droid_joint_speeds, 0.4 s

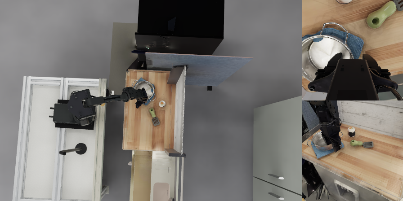R joints 21 7 33 -1 47 34, 260 93 24, 1 0 -100, -25 -97 0, 40. Camera 323 -82 1464, -1 12 -99, 100 7 0

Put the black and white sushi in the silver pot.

[-0.04, -0.13, -0.24, 0.01, 0.42, -0.09, 0.26]
